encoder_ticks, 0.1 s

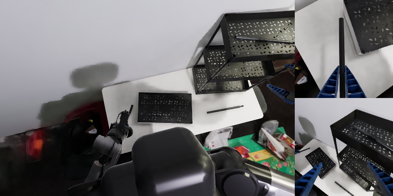R joints 63 -70 -89 -89 39 -84 34, 242 -504 549, 71 41 -58, 51 -86 1, 101. L joints 8 26 -32 -129 -170 -70 -96, 263 102 94, 42 -26 -87, -52 -86 0, 12. Camera 132 5 1160, 23 -6 -97, -24 -97 0
2763,1248,1041,1031,2493,1097,2430,101,2143,2342,1680,585,113,1247,953,12

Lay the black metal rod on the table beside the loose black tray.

2763,1248,1041,1031,2493,1097,2430,101,2106,2356,1651,601,156,1257,998,0
